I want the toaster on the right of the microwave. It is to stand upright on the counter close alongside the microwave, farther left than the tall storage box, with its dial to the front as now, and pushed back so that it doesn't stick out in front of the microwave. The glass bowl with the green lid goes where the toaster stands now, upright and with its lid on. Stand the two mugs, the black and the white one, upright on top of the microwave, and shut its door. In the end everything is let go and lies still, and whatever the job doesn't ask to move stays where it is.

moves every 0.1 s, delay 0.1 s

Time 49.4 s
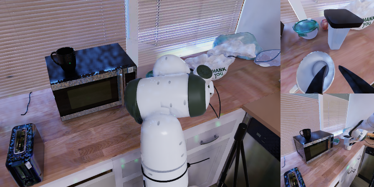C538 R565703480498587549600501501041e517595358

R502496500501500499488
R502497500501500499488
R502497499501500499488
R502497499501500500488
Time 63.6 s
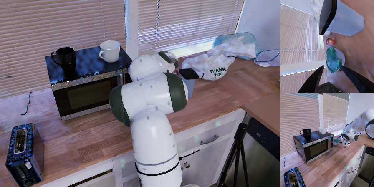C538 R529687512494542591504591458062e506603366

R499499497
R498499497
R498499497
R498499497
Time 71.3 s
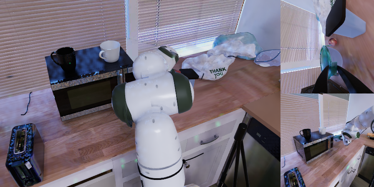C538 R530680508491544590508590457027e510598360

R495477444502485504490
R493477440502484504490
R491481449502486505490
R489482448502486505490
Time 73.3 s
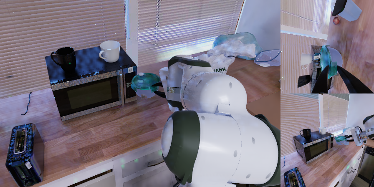C538 R515662454444545570531589467027e537582307

R457487462501488505490
R451488462500487505490
R458490468500490505490
R457490470500490505490
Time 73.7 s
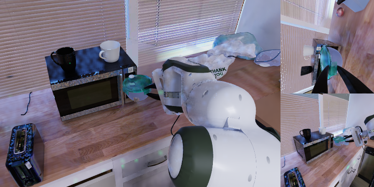C538 R506659447437544564533590470027e539584300

R454491471500490505490
R449490471500488504490
R455491474500490504490
R453491474499490505490
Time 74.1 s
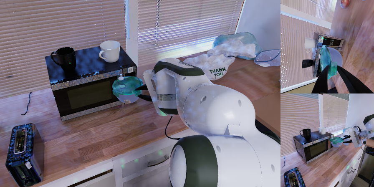C538 R495657442432544559535590473027e540584297

R452491473499490505490
R448491471499489505490
R456491473499491505490e503503488
R454491473499492505490e503503488
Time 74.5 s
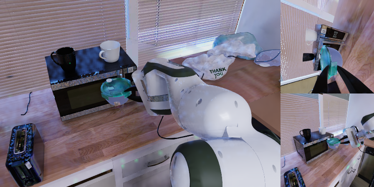C538 R483656438428545553538589476027e540584297

R453491474499493505490
R449491474499494505490
R457492477499495506490
R456492478500497506490
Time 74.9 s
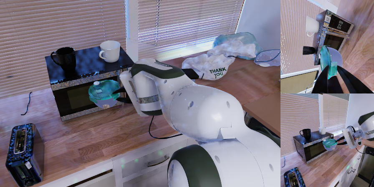C538 R471655433425546547541589479027e539584296

R456493479500497506490
R452493478500497506490
R460494481500498505490
R459495482500498505490
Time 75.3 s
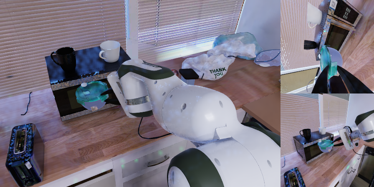C538 R459654429422545544540589480027e538584297

R458496483499498504490
R453496483499497504490
R460497487499498504490
R457497489499498504490
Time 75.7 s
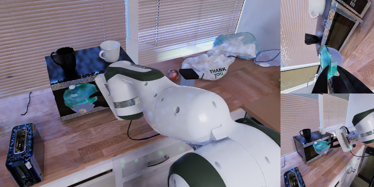C538 R448653423420544541540590481027e538584298

R455497491499498504490
R451497490500497503490
R458497493500498503490
R456498494
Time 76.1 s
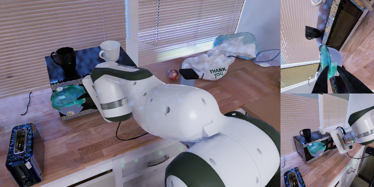C538 R436652419419544539540590482027e536583300

R455498495
R450497495500499502490
R458498496
R456498499
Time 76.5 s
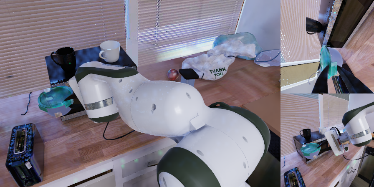C538 R424651416418544537540590483027e532582304

R454499502500501503490
R450499504500501503490
R459500504
R459502511
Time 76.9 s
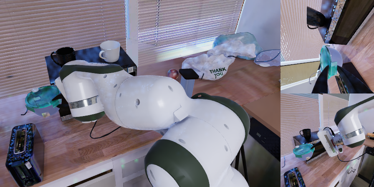C538 R413650416418543537540590483027e526581309

R459503518
R455502523
R461503520
R460506522
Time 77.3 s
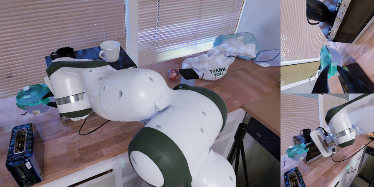C538 R402650419417543537539590483027e519581316

R459510524
R456512526
R463511522
R463516523
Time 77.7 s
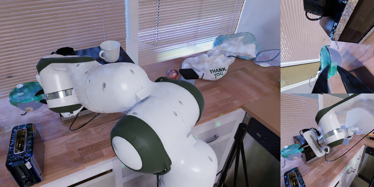C538 R392652425417543536539590483027e510583324

R463521523
R466521520
R473531515
R480540509
